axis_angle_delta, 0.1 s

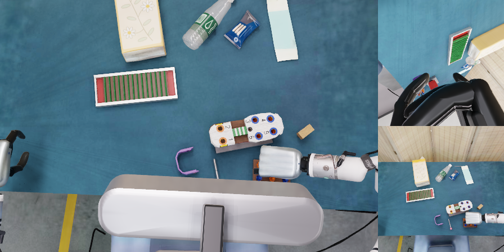R 290 -222 62, -36 1 -93, 6 100 -1, 14, tips -20 104 108, -41 118 136, -43 79 92, -54 79 74, -68 84 61. L 321 420 187, 42 -61 -67, 88 10 46, 35, tips 32 92 120, 53 124 136, 49 78 87, 63 78 74, 72 83 55. Camera 209 1 1117, 19 1 -98, 3 -100 0

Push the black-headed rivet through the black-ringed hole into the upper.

right position: 0.1 0.0 0.2; rotation: 0.75 -0.66 0.02 0.3; gripper: 0.0; thumb: 0.0 0.0 0.0
left gripper: 3.9; thumb: 0.0 0.0 0.0; index: 0.0 -0.1 0.0; ring: 0.0 0.0 0.0
